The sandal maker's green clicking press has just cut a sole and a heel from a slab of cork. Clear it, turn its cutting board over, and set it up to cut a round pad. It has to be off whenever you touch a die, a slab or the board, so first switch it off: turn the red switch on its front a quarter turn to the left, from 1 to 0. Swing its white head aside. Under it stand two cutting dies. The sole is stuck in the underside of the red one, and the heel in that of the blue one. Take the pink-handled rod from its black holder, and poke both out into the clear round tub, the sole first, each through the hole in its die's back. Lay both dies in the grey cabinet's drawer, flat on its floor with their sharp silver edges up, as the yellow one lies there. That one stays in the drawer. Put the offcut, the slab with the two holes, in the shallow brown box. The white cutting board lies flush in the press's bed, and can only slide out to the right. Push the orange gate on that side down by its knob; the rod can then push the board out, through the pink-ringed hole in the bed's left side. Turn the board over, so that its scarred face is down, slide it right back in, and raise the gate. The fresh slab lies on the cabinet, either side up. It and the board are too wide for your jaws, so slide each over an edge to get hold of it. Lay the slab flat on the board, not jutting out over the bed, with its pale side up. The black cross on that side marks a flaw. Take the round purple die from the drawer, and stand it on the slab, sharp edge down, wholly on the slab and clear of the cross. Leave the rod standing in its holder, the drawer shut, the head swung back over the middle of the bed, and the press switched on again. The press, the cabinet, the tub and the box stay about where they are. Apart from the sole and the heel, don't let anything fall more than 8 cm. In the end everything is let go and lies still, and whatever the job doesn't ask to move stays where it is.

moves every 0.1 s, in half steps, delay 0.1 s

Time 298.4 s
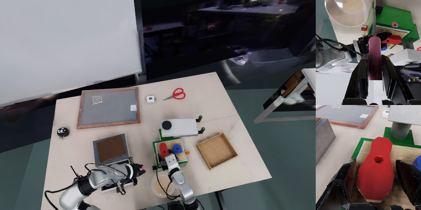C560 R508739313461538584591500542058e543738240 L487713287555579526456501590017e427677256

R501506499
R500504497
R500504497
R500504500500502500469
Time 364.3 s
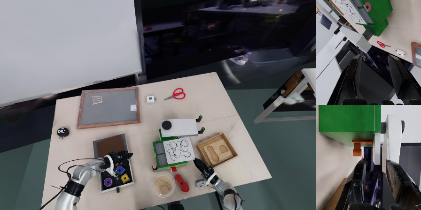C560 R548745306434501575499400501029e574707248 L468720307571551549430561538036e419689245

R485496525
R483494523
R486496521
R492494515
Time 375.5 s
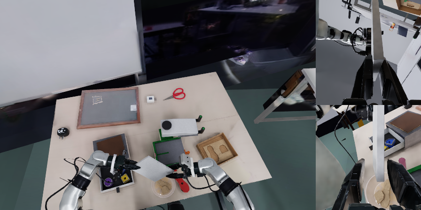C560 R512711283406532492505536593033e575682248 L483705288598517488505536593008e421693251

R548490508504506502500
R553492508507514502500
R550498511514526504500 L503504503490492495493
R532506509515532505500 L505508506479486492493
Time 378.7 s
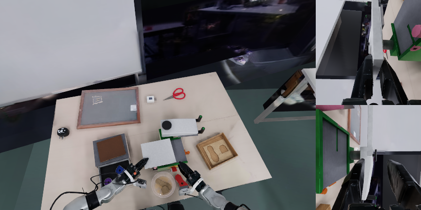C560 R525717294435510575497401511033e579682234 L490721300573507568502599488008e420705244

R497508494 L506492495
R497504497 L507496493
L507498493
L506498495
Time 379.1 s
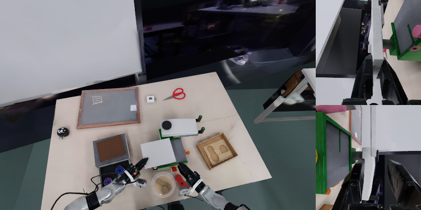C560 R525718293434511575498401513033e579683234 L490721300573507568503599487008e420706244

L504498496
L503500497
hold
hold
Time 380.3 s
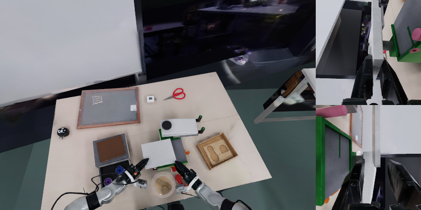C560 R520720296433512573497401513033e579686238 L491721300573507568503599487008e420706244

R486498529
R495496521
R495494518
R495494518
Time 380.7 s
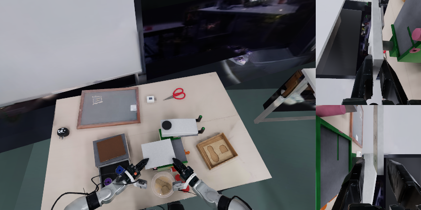C560 R518721299433512573497401513033e579689242 L491721300573507568503599487008e420706244

R491494519
R492496521
R491494519
R495494518
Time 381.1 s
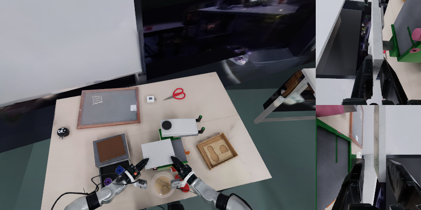C560 R516721301433512573497401514033e578691244 L491721300573507568503599487008e420706244

R499492511
R502492509
R501490507
R501490507
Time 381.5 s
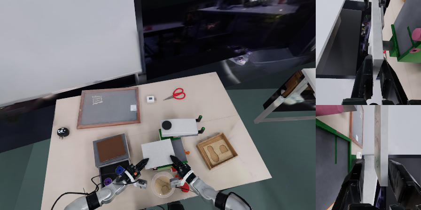C560 R515722302433513574496401514033e578692245 L491721300573507568503599487008e420706244

R501490507503500500467
R501492504503500500467
R500496503501500501480
R501498501500500500493
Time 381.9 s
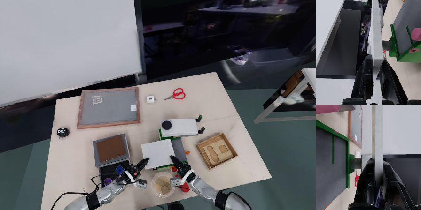C560 R515721303434512574497401513008e578691245 L491721300573507568503599487008e420706244

R501498501500500500493
R500498500500500500493
hold
hold
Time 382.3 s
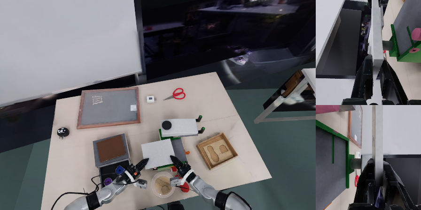C560 R515720303433512574497401513008e578691245 L491721300573507568503599487008e420706244

hold
hold
L500500500500500500529
L500500500500500500529
L499502499499500501521
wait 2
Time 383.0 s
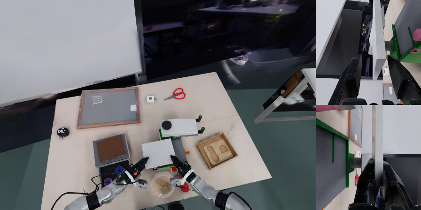C560 R516720303434512574496401513008e578691245 L491720300574506567504599487035e420706244

hold
hold
L481500482
L464498466
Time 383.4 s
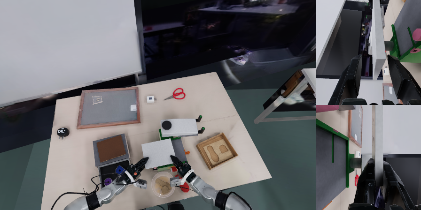C560 R516720303434512574496401513008e578691245 L490720299573507568503599487035e419705243

L456492454
L457486453
R525508501 L475488469466498463500
R549516504 L492492485433496431500
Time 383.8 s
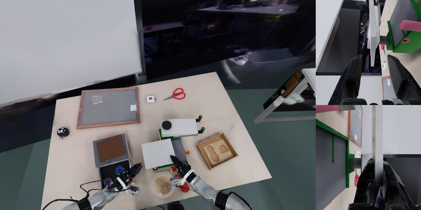C560 R516720303433511574497401513008e578691245 L482720292573509568502599485035e417694237

R573526507501502499493 L501494499411492411500
R579530504 L497496503407490412500
R558524502 L496500504432492437500
R561524502 L496502504432492440500
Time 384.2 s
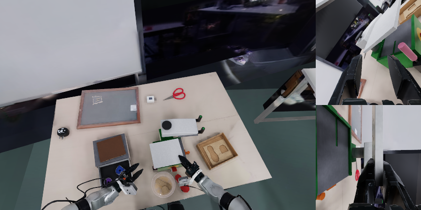C560 R527723304434510575498401512008e579689241 L482719291574506567544571445035e417693236

R571526504501502499493 L496504501423492432500
R563526505 L494504503435492443500
R565526503 L468512518459480467540e498502489
R569526502 L443520530476470489540e499490487
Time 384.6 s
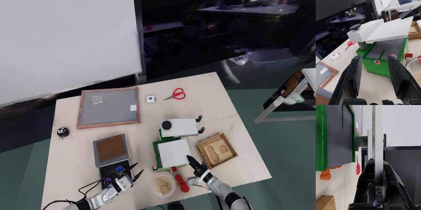C560 R536726305434509575498401510008e579690241 L481719291573507568564527428042e417694236

R562526503 L446516530485474498532
R550532511 L443510535489472499513
R540540520499502499493 L433518536486468499500
R537536520 L442518528487472501500
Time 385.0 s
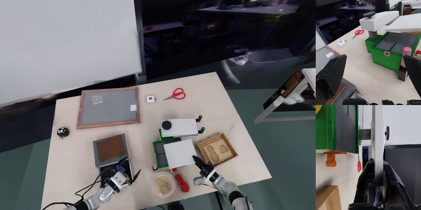C560 R544730306433508574499400509008e578693243 L472722296562513577575518437081e417692234

R529536523500506494493 L439520531487470501500
R517538528499504496493 L432522535484466501500
R510534523 L439522528486470502500
R512522513 L435524529483468502500
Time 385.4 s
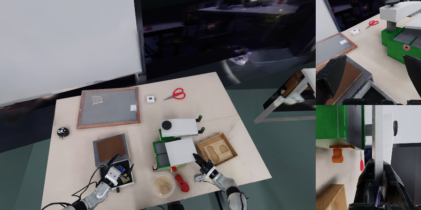C560 R545736310433508574499400510008e576699247 L462725301548519586585514449081e417690234

R515504505502504496493 L429524535482464500500
R510502502 L443518527486472499500
R510502502 L448516526485472498500
R510504502 L445516526480468496500
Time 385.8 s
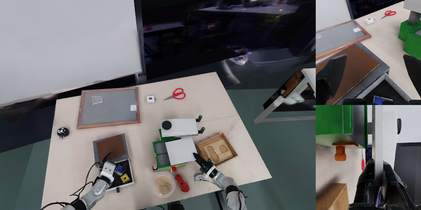C560 R546737311433508574499400509008e576700248 L453728306533527590593509463081e417688235

R510504502 L438518529473462494500
R507504502 L439518528471460491500
R506502500 L442516525469462490500
L445516523471462489500
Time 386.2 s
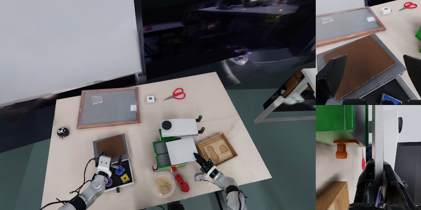C560 R547738311434509575498400510008e576700248 L445730310517539591598500481081e417688236

L448516520469462487500
L451516520469462487500
L464510514479474492500
L466510510482478495500
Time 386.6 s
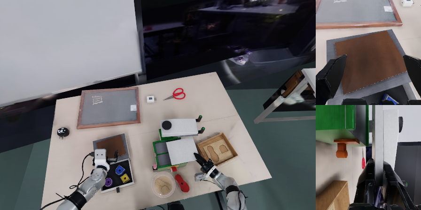C560 R547738311434509575498400510008e576700248 L439733314503553585600491502081e417690237

L464506511482478495500
L467502514483476493500e499558511
L473496511490482495500
L472484514496486498500
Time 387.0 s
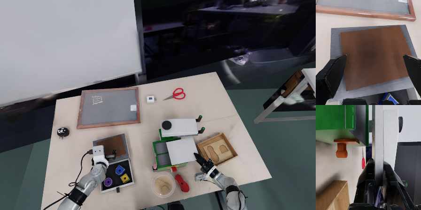C560 R547738311434509575498400510008e576700248 L435736315497563578598487514081e417697239

L474490510493486498500
L475494511492484497500
L473494511490484498500
L473494509490484498500
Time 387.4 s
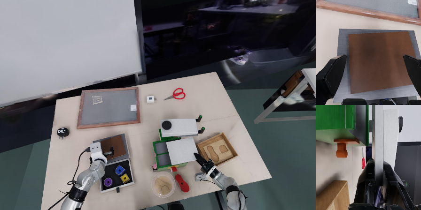C560 R547738311434509575498400510008e576700248 L432735317492567574596486523081e419703242

L477498505493488498500
L484496501497494500500
L490494501e504508504
L494494503e504510504
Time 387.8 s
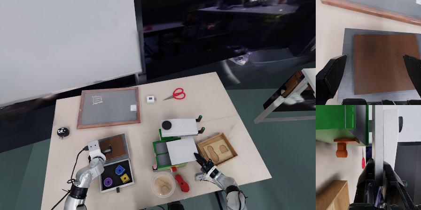C560 R547738311434509575498400510008e576700248 L430736317489570571595486528081e420707244

L494494503
L490496501
L496496501
L497496503
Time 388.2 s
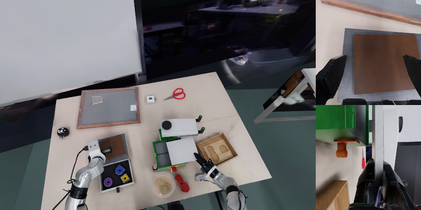C560 R547738311434509575498400510008e576700248 L430735317489570571595486528081e421708245

hold
hold
hold
hold
